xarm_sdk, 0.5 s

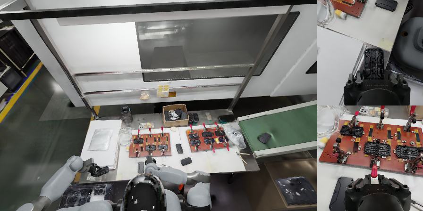R 416 32 318, 57 6 -82, 12 -99 1, 19. L 320 439 376, 10 -26 -96, -94 -35 0, 56. Camera -60 -54 1649, 64 -2 -77, -6 -100 -3
right.set_servo_cartesian([416.4, 31.9, 318.4, 179.4, -34.9, 7.2])
right.set_gripper_position(161)
left.set_servo_cartesian([319.8, 439.4, 376.0, -179.9, -15.9, -69.8])
left.set_gripper_position(464)

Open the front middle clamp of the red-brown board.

right.set_servo_cartesian([437.4, 32.1, 348.7, 179.8, -35.2, 7.2])
right.set_gripper_position(56)
left.set_servo_cartesian([211.7, 542.6, 363.9, -180.0, -15.9, -60.6])
left.set_gripper_position(330)
